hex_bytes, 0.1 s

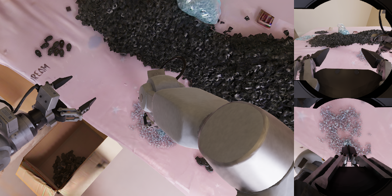R 39 932 335, 2 99 11, 99 -4 14, 4. L -176 801 405, 67 25 70, 73 -1 -69, 98. Camera 953, 0 91 42, 100 0 0

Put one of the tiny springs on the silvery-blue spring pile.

803801806800800800D1F800800800800800800000
